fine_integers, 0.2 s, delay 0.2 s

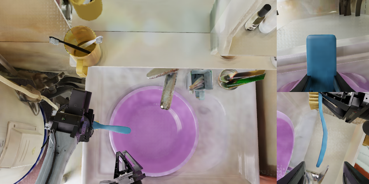R 261 56 124, 92 37 -9, -4 33 94, 46. L 361 182 82, 8 -1 -100, 99 -12 8, 25. Camera 290 -2 1139, 17 1 -99, 1 -100 -1
26078,5560,12448,7584,16493,12098,4596,36123,18151,8158,23101,20367,790,2525

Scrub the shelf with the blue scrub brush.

26301,5943,13613,7716,16184,12464,4484,36145,18147,8147,23103,20352,811,0
